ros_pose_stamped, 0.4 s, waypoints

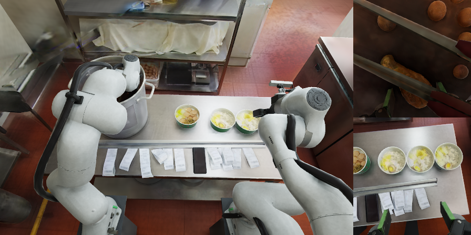R 343 -403 395, 46 -1 -89, 3 -100 3, 87. L 613 271 135, 1 14 -99, 99 15 3, 76. Camera -189 -2 1129, 57 -1 -82, 2 -100 2
right_pose: {position: {x: 0.3425, y: -0.4031, z: 0.3947}, orientation: {x: 0.971, y: 0.015, z: 0.238, w: 0.010}}
right_gripper: {position: 0.0873}
left_pose: {position: {x: 0.6130, y: 0.2706, z: 0.1354}, orientation: {x: -0.650, y: -0.756, z: -0.057, w: 0.044}}
left_gripper: {position: 0.0763}

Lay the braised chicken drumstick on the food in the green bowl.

left_pose: {position: {x: 0.6142, y: 0.2696, z: 0.1345}, orientation: {x: -0.650, y: -0.756, z: -0.057, w: 0.044}}
left_gripper: {position: 0.0327}
